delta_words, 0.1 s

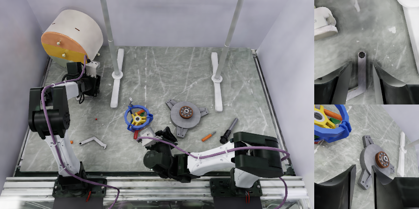R 56 838 372, -17 18 97, 72 -65 25, 27. L -274 935 632, 22 72 66, 95 0 -32, 38. Camera 954, 3 86 51, 100 -4 0

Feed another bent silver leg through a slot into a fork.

R right 0 tipaway 0 open 1 L down 2 ccw 1 tipright 1 close 15
